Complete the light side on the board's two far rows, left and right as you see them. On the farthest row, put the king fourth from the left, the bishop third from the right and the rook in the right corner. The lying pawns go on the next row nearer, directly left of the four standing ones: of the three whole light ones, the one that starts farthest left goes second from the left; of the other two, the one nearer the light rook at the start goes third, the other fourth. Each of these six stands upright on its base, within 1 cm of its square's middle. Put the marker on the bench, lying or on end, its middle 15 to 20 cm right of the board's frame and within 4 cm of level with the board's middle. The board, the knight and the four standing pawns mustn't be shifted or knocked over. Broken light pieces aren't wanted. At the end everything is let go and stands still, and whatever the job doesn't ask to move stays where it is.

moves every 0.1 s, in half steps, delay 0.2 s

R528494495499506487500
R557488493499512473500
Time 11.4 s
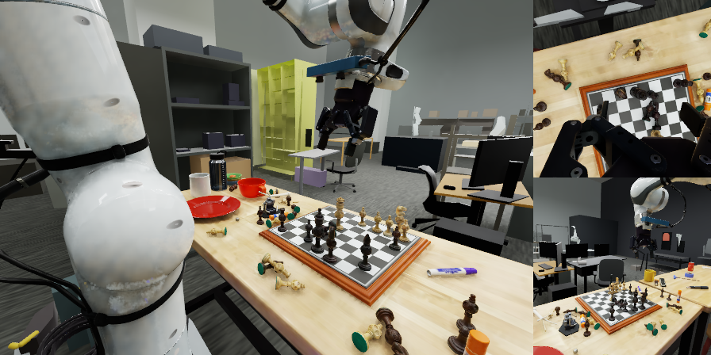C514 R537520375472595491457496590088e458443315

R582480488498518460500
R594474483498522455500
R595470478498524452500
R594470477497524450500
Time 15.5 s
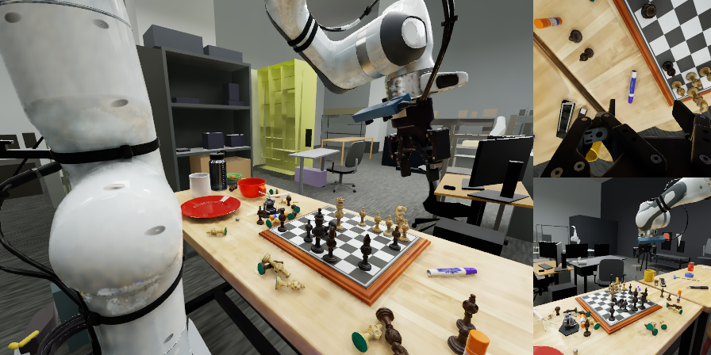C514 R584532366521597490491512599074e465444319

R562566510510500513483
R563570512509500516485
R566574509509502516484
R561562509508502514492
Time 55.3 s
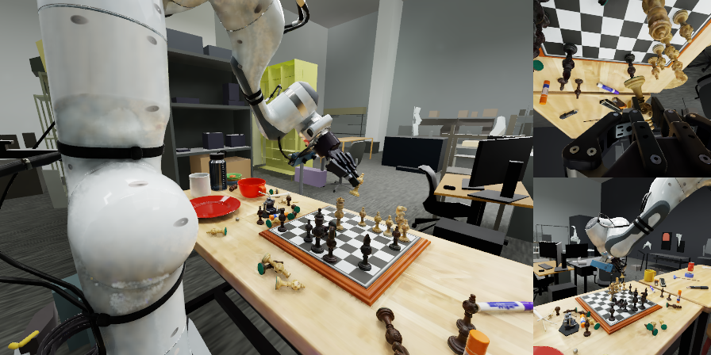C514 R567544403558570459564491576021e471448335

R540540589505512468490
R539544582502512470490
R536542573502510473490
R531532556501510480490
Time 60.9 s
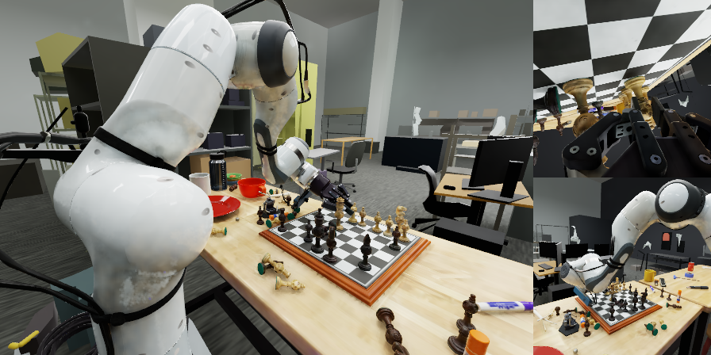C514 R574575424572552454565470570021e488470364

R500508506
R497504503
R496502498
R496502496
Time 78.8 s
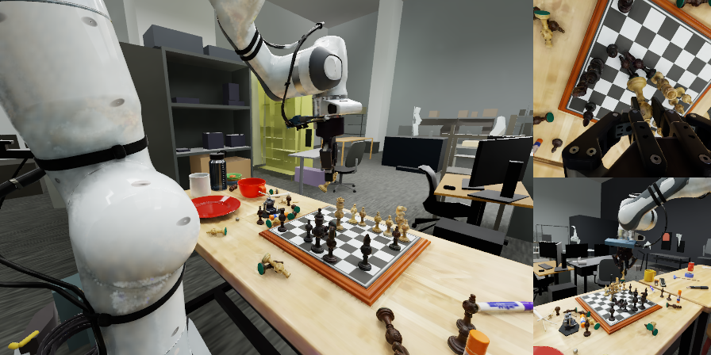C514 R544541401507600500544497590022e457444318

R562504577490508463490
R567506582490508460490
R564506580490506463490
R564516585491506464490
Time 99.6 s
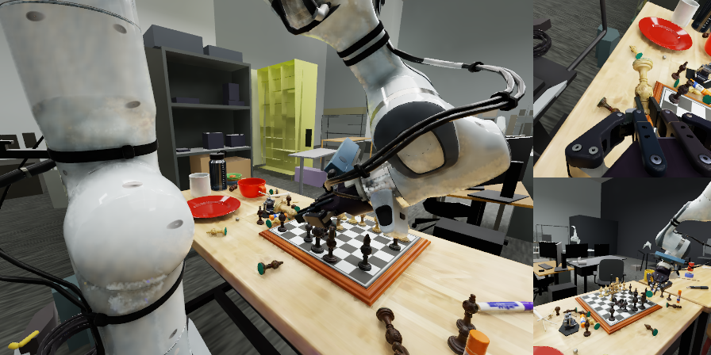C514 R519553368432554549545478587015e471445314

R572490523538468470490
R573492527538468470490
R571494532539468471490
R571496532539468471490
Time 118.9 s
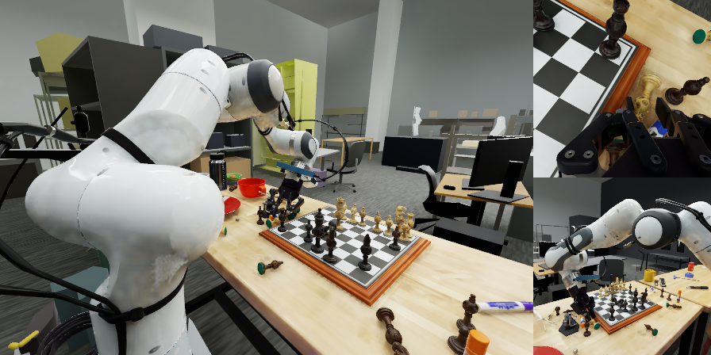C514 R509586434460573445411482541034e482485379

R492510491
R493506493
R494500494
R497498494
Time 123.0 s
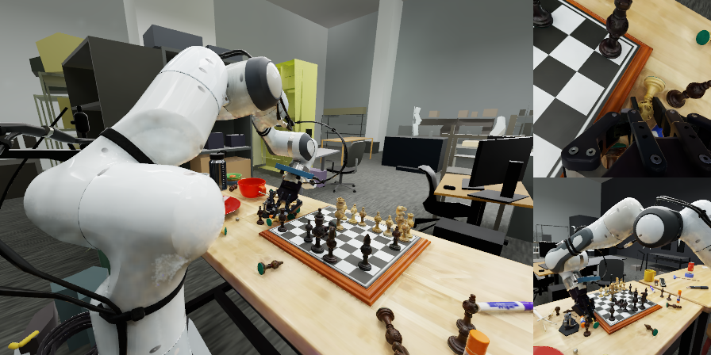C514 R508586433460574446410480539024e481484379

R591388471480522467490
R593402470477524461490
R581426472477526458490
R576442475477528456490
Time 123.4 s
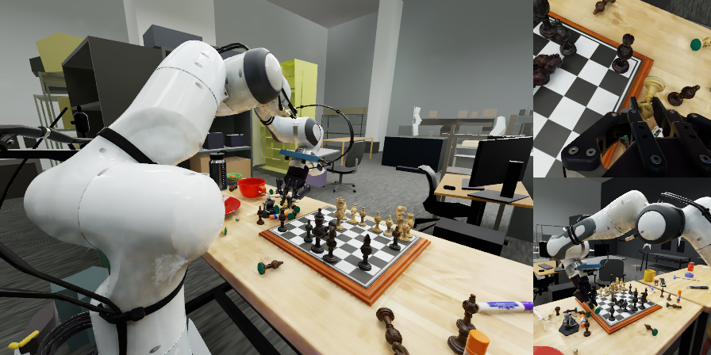C514 R517572432464575445412492547024e482481377

R569450476476528454490
R566450476476528454490
R563452479476528451490
R564454480476528451490
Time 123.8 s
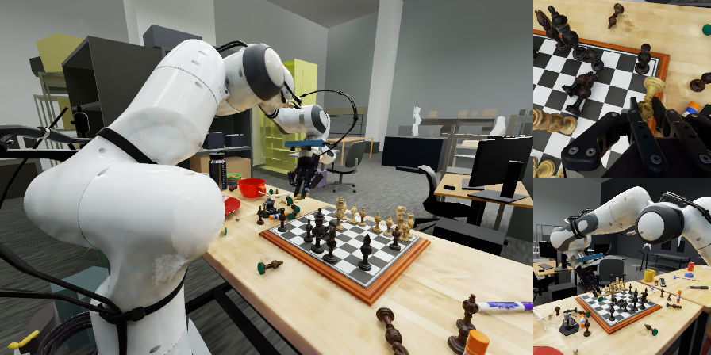C514 R528564430471577443421514559024e483481376

R563456482477528450490
R563460482479528451490
R563462482480528450490
R561462480480528450490
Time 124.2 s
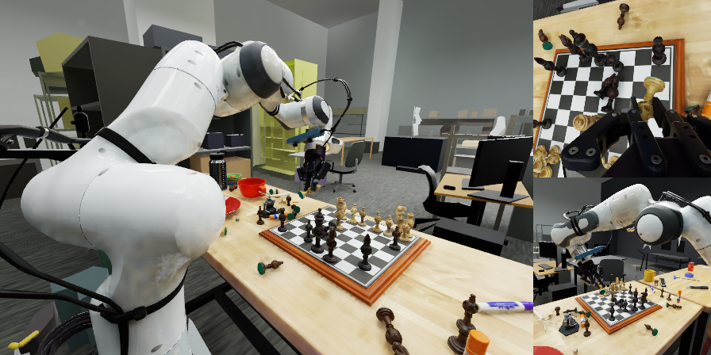C514 R537557428480578441437536568024e482481376

R561462480480528450490
R560462482480528450490
R560462482483528450490
R561462483484528449490
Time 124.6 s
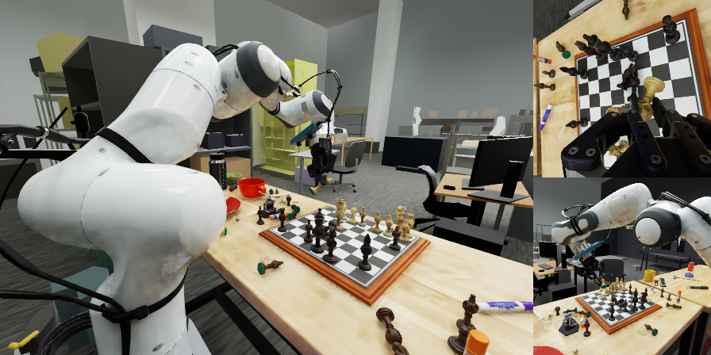C514 R546552426490578438458553574024e481481377

R563462482484528449490
R564464483487528449490
R567466483489526447490
R567468483489526447490
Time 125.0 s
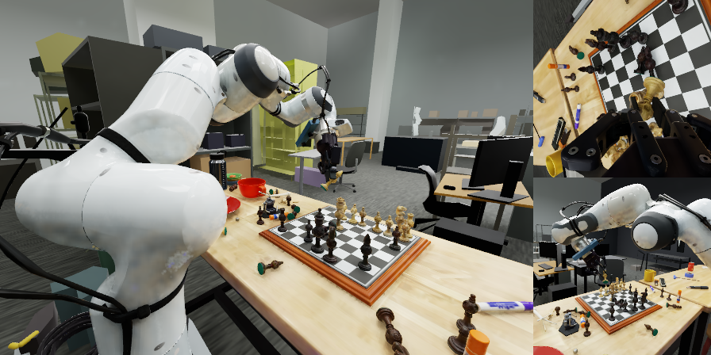C514 R554547425499576435484564575024e481483378

R571470485490526446490
R575474486493526446490
R581478487494524445490
R582482485494524445490
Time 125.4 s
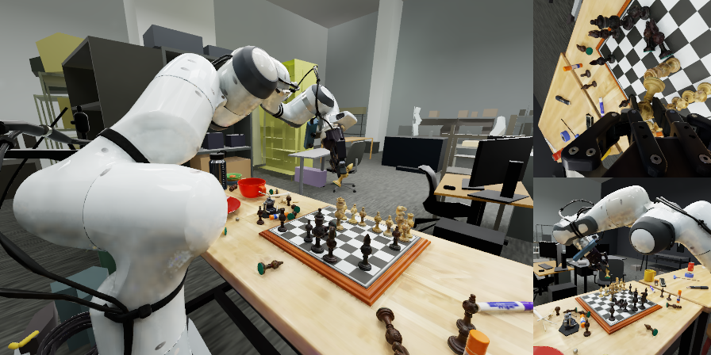C514 R562543422507573432512567573024e481485379

R587490484494522445490
R590498484496522446490
R590516484496522446490
R588530483497522445490
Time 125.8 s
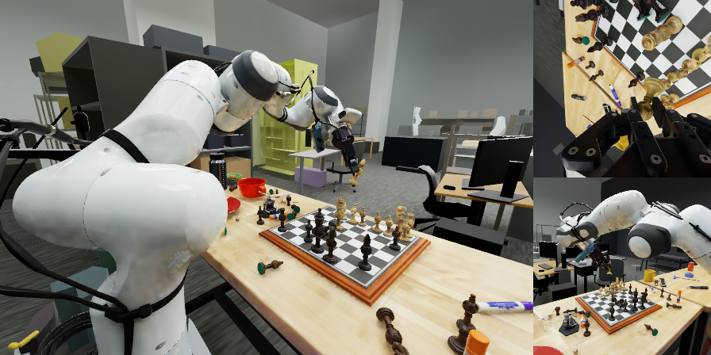C514 R572541421515571431536562570024e482487380

R581544484497518453490
R571546485497512465490
R560544482496508476490e524532505
R551534482496506482490
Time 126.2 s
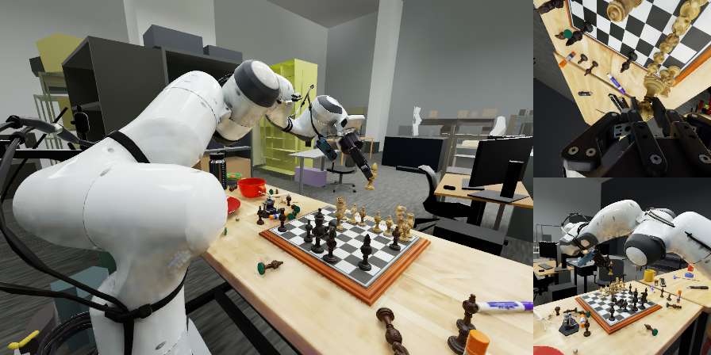C514 R584546419524566429560548565024e484492382

R544526486498504486490
R537520490500504489490
R531514492499502490490
R528512495499500493490
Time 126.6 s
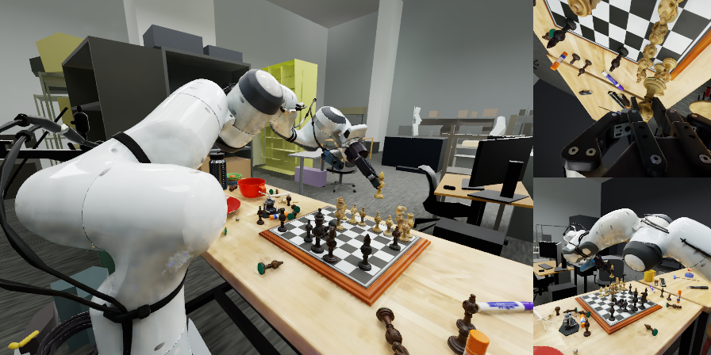C514 R590551418527563427566543562024e486496383

R524508496
R521510496
R520512495
R520516495
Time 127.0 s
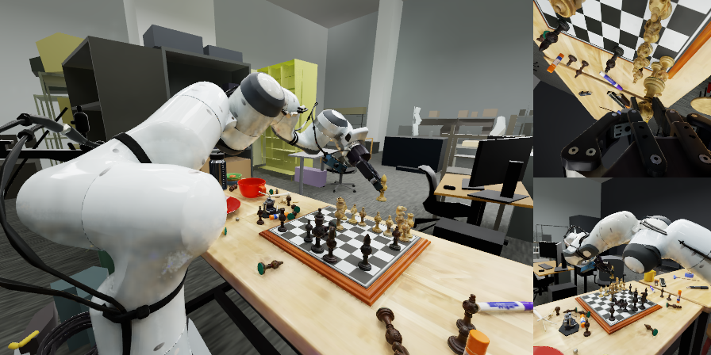C514 R592554417528562427569540561024e487497383

R517512495
R516508496
R516504496
R514502498
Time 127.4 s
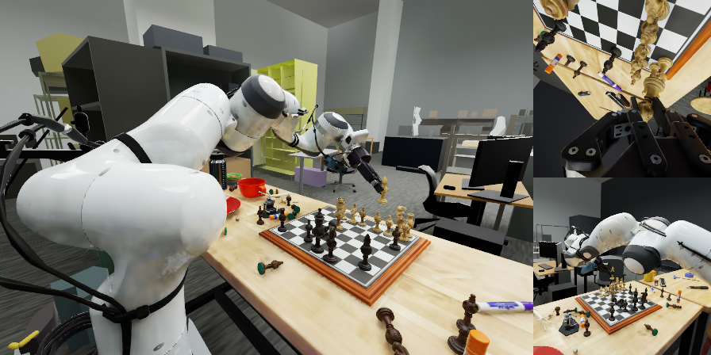C514 R593556417529562427569540561024e487498384

R514500498
R513500496
R513500496
R510500496
R504500499
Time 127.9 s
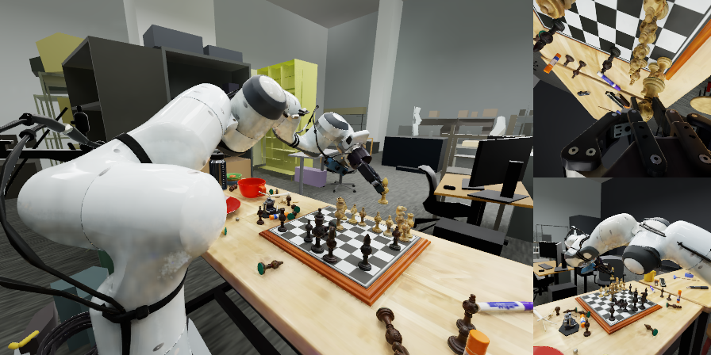C514 R593556417529562427569539561024e488499384

hold
hold
hold
hold
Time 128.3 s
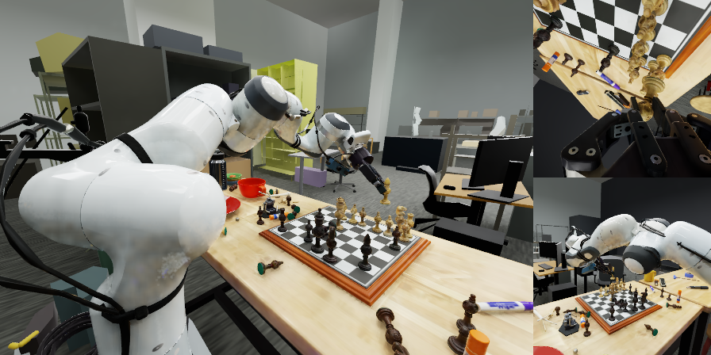C514 R595556416529562427569539561024e488499383

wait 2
R500518497501502501490
R500536497504504502490
R499552496506506503490
R499564496510508505490
R497570497510508505490
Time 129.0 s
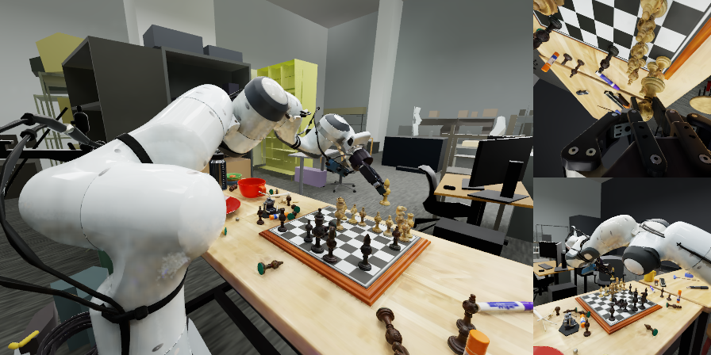C514 R595557417529561427569540561024e489499383

R496570498511508503490
R494554500510508502490
R492548500508508503490
R490544501508506503490
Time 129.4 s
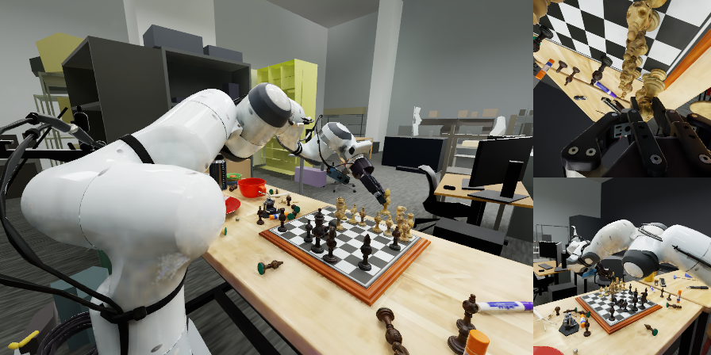C514 R596566416528562427569540561024e490503384

R490542501508506503490
R490538501508506500490
R492536500507506502490
R490534498507506502490
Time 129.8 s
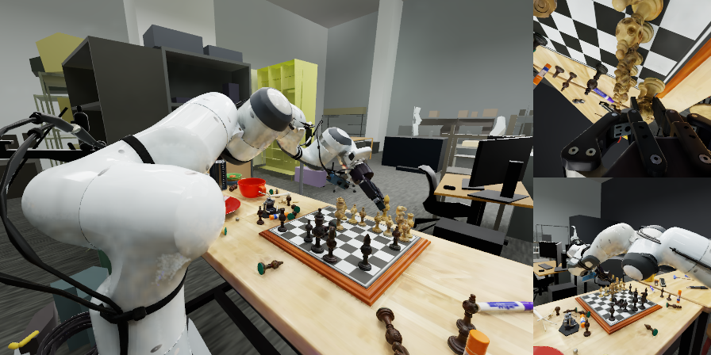C514 R596571416528562427569540560024e491505384

R490534498507506502490
R490528498508506503490
R490526498508506503490
R490524498508508503490
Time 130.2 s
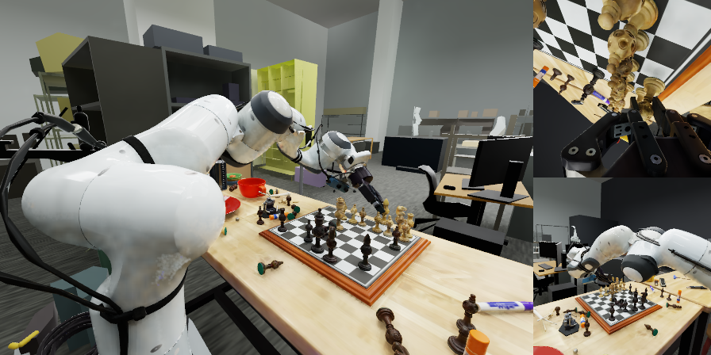C514 R596574416528562427569540560024e491506384

R490520498508508503490
R490518498510508502490
R492514500508506500490
R490514501507506502490
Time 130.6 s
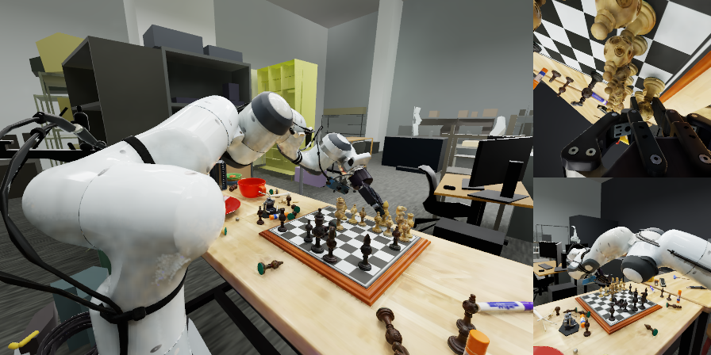C514 R596576416528562427569540560024e491507384

R489512500507506502490
R487512498507506502490
R490510498507506502490
R493506496
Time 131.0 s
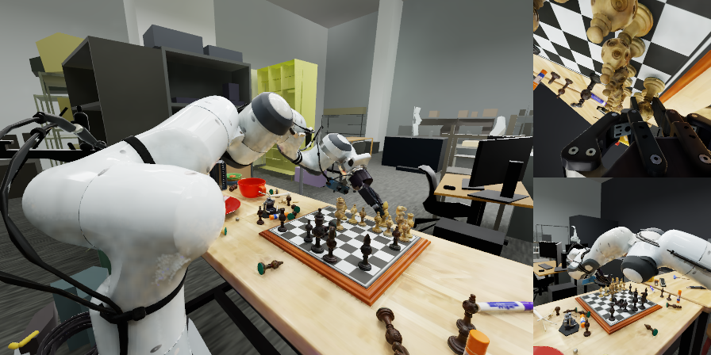C514 R596576416528563427569540561024e491507384

R494500497
R494500497
R494500497
R494500497
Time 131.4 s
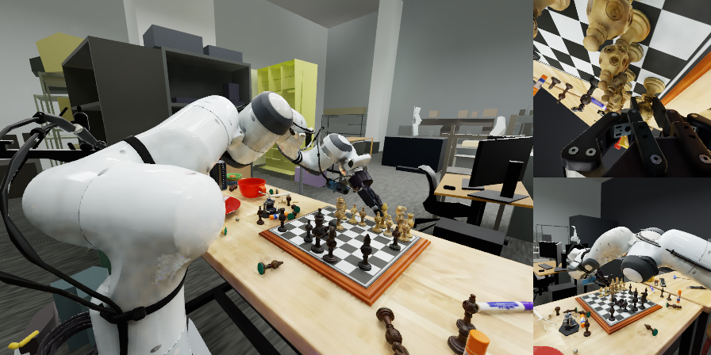C514 R595577416526565428570538560024e491506384

R496500498
R496500498
hold
hold
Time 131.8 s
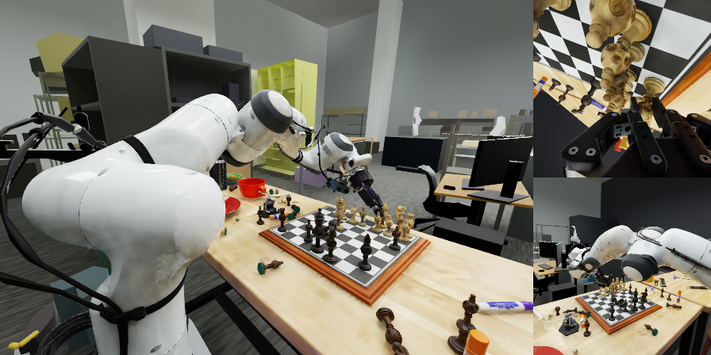C514 R595577416525566429571538560024e491506384

R499500501497498500514
R500500503497498500509
R501500501497498500509
R504498502
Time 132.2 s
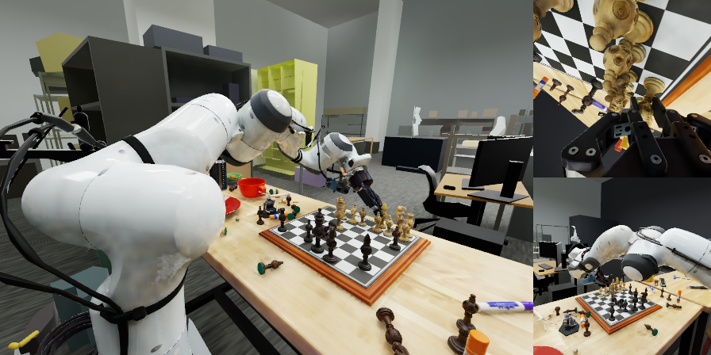C514 R594577416525566429571538560028e491505384

R507498502
R507496502
R507496502
R507496502
R507496502
R507496502
R507496502
R507498499
R506498497
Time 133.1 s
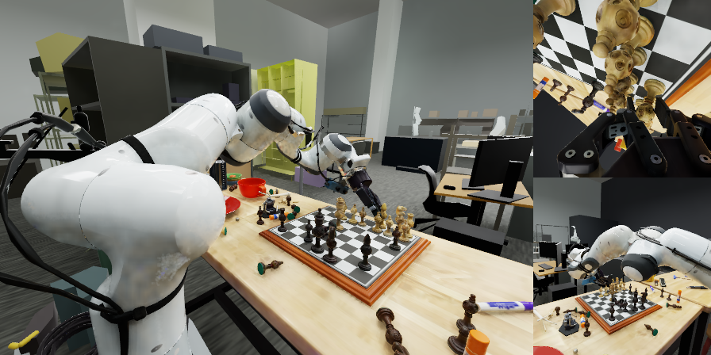C514 R594578416525565429570538560033e490505385

R506500497
hold
hold
hold
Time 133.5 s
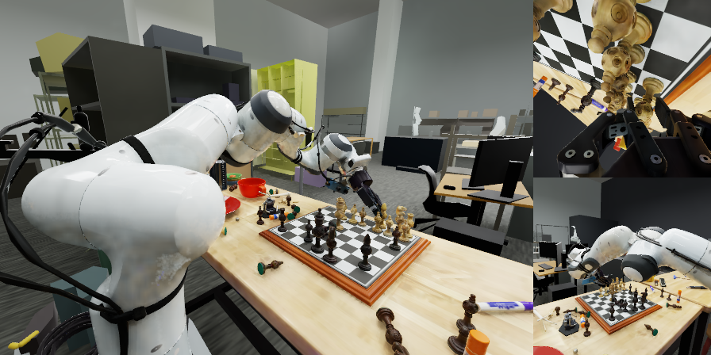C514 R595578416526565429570538560033e491506384

R496498498
R496496498
R496498498
R497498500
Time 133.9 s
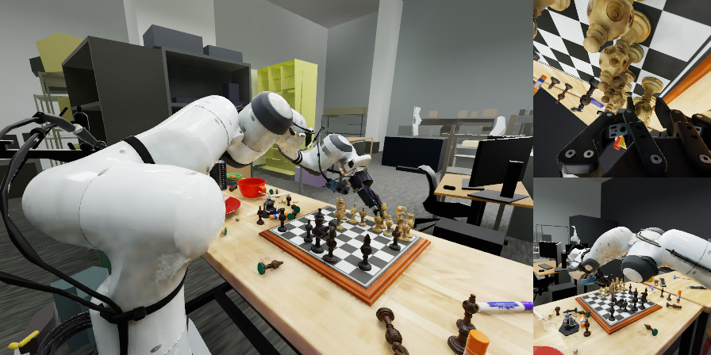C514 R595578416526565428570539560033e491506384

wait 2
R496488507
R493478513
R487458524
R484442532
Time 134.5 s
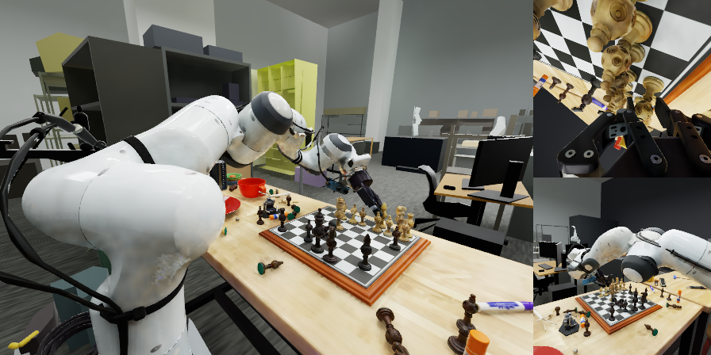C514 R594577416526565428570539560033e491506384

R458414531504498502500
R436392528506496500500
R402386513510492502500
R371388501513488505500
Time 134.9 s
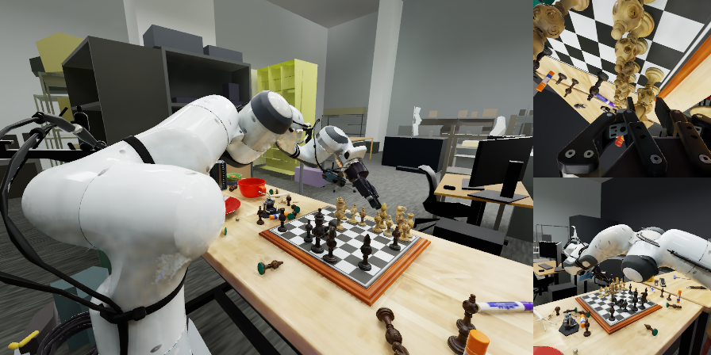C514 R592568421526564428570538560033e489504384

R359424485514486509500
R359462476518484510500
R366496467518484510500
R395516465515490507500
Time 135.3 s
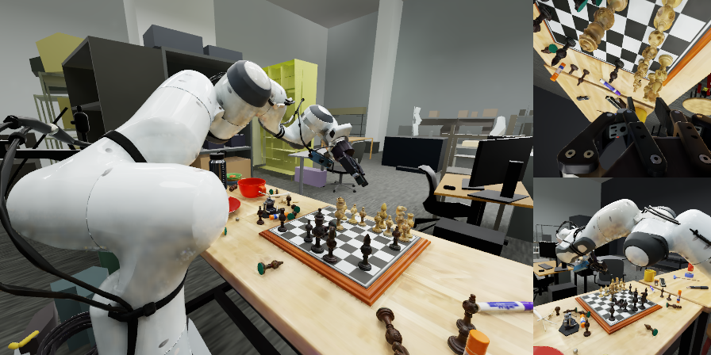C514 R581552425531565431568536564033e479491384

R396526463515488507500
R398528468517488506500
R390528472518484505500
R402524475518488505500
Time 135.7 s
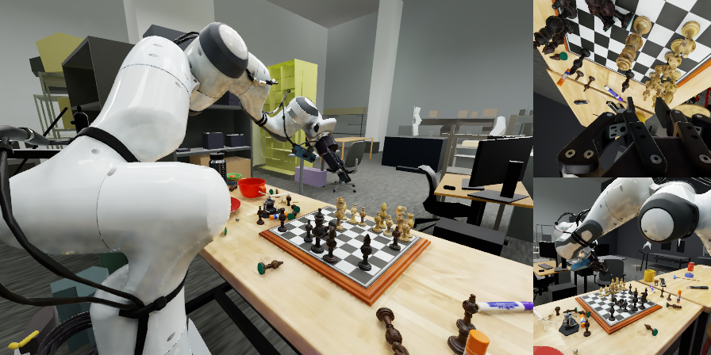C514 R566548424534569436562535570033e466475377

R397526476518486505500
R396530475520484503500
R390534474521482505500
R403532476518486505500
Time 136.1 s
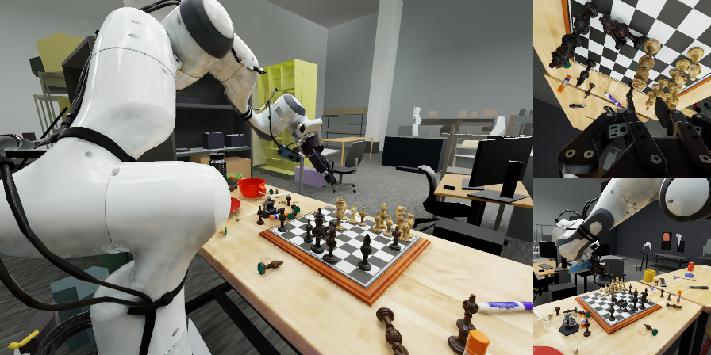C514 R553549422538572442556532576033e459464368

R397534476520484506500
R396536477521482505500e514434387
R387538477521480505500
R400536479520484506500
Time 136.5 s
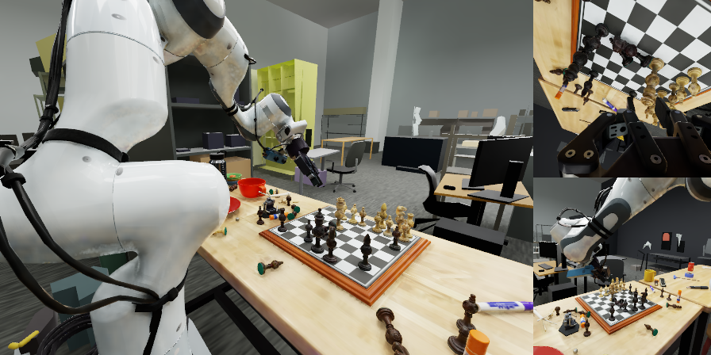C514 R541551421543574448550528582033e456457358

R394536479520484506500
R393536480521482505500
R385538480521480505500
R397534482520482506500
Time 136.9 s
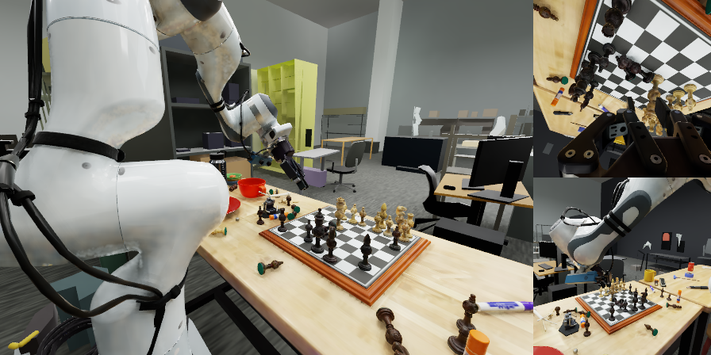C514 R529554420548575455544524587033e457451348

R393534480520482506505
R393534480518482505505
R385538480518480505500
R399534480515482505500
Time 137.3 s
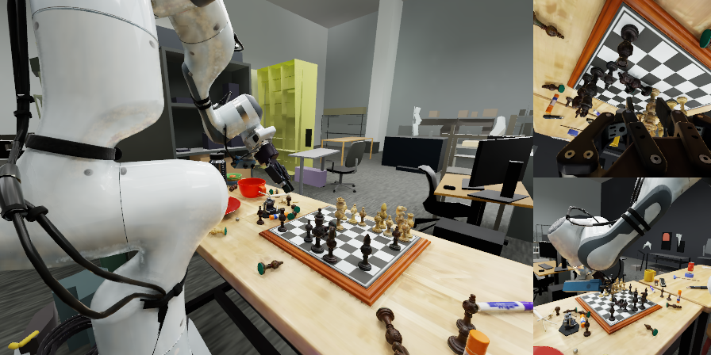C514 R517556420553577464536519591036e458448340

R397536479515482505500
R396534477515482505500
R387536477517482503500
R402532478515484505500
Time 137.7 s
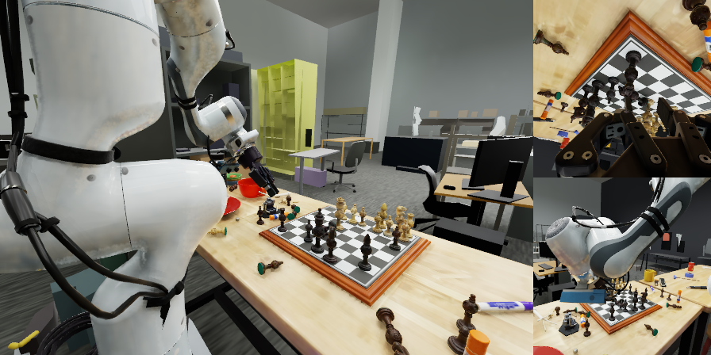C514 R507558419557577470529515595038e459446334

R399534477514484503500
R399534477514484503500
R390536477514482503500
R404534478511486503500
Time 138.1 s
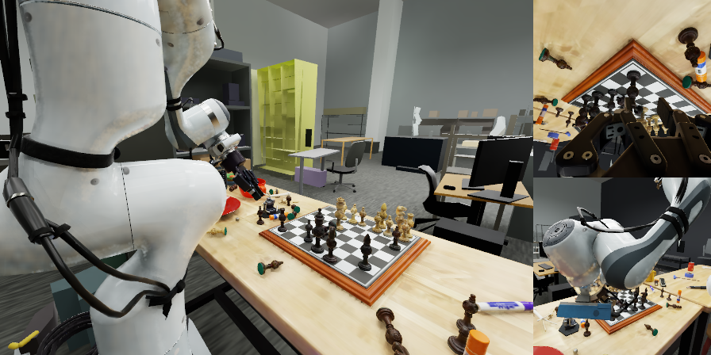C514 R494561419560577478521511597038e460445330

R404534478511486503500
R403534476511486503500
R395536476511486503500
R410532475508488503500
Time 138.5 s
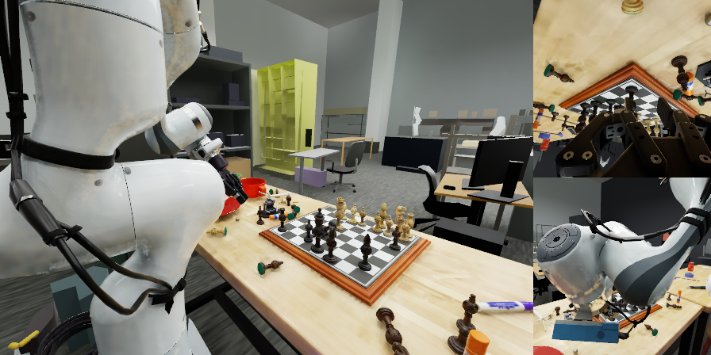C514 R480564418564576486513507599038e459445329

R410536475508488503500
R417536477507490502500
R420538477507492502500
R426540480506494503500
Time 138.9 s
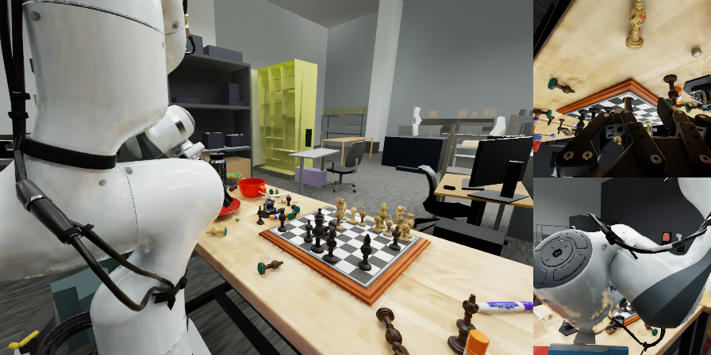C514 R468566417566575493507503600038e456445329

R435540478503496503500
R452536479
R459538481503500506500
R465538481501502507500
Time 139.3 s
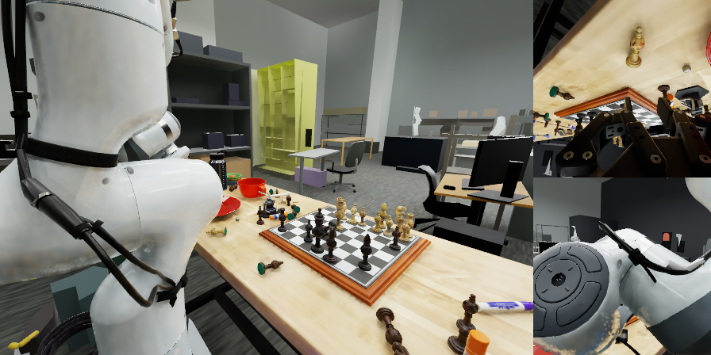C514 R460568416568573497502501600038e454445330

R467540482501502507500
R467540482501502507500
R465542481501502507500
R468536481501502507500
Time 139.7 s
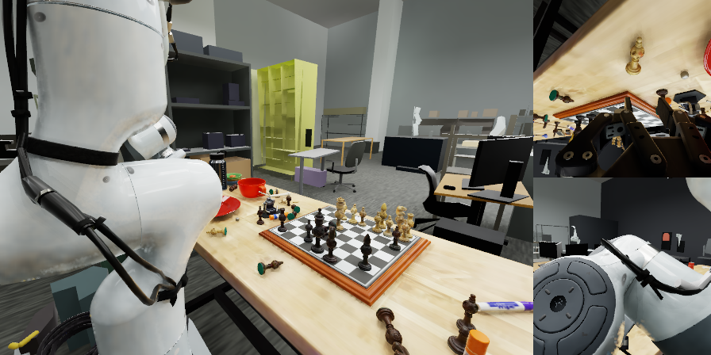C514 R457570416568573499501501600038e452446331

R474536481501504507500
R479536481501504507500
R482534481501504510500
R482530481501504510500
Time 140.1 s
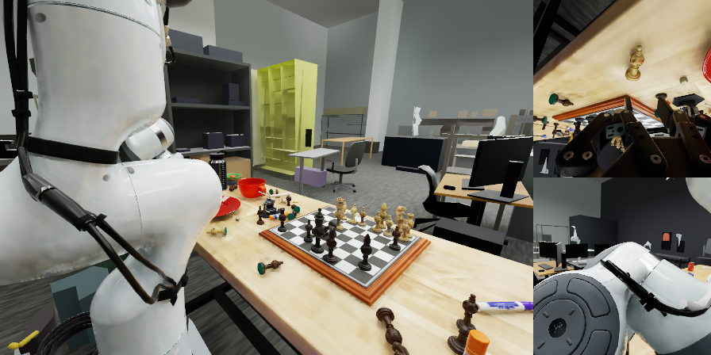C514 R456572416569573499501501600038e450446333

R482528481501504510500
R484526480500504508500
R484526480500504508500
R484524480500504508500
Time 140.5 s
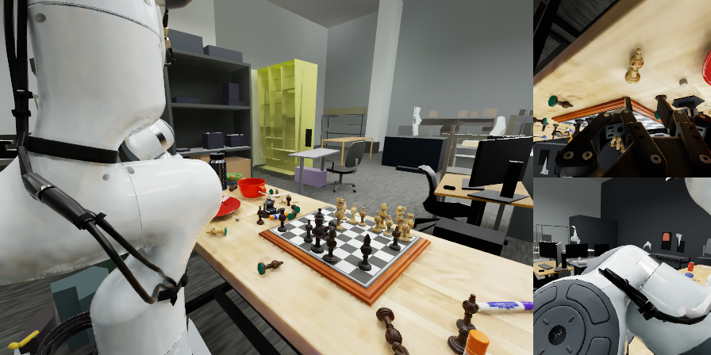C514 R455573416569573499500500600038e449446333

R486522480501504507500
R491516484
R495508489
R497502494
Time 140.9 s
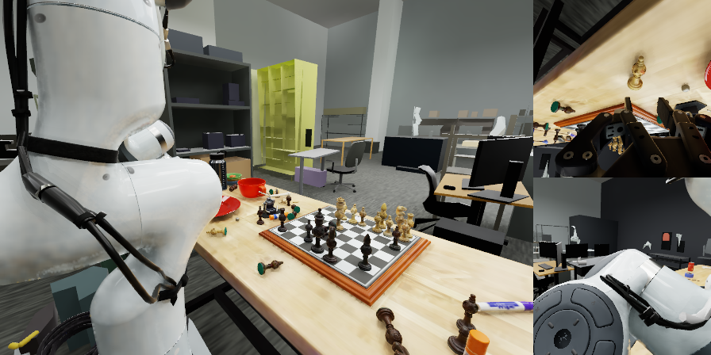C514 R454575415567574499502500600038e449446333

hold
hold
hold
hold
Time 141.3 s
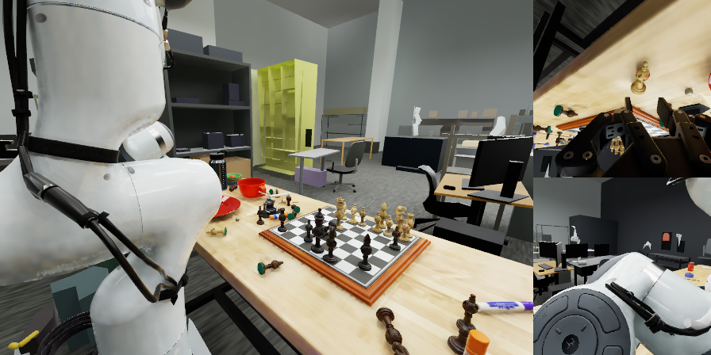C514 R453576414566575498502500600038e449446333

hold
hold
hold
hold
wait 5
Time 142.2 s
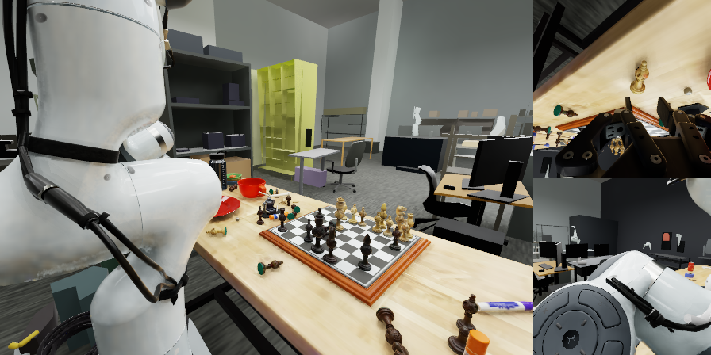C514 R453576414566575499502500600038e449446333

R506522500
R510538502497502500500
R510542502
R513550505499504499500
R511550509
R511548509
R508540509
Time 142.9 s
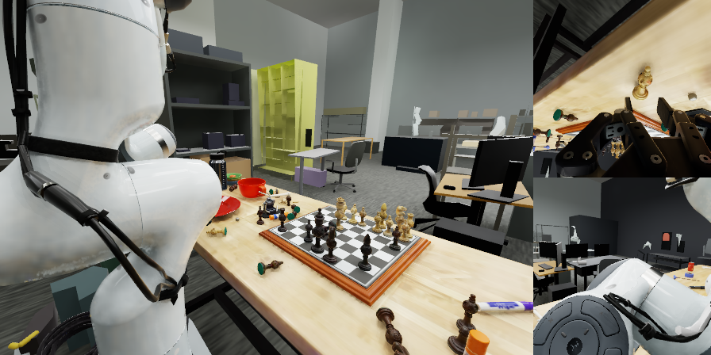C514 R454579413565576498503500600038e449446334

R510534510
R510532510
R511530512
R512530510
